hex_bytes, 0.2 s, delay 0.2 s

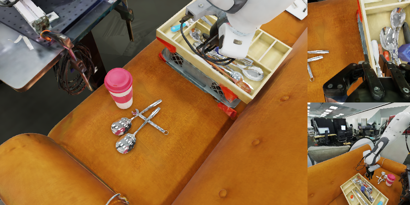R 166 507 454, -17 92 34, 81 -7 58, 26. Camera 730, -1 89 46, 100 1 0

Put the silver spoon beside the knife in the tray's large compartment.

8186D77ED8507E46DDB2F
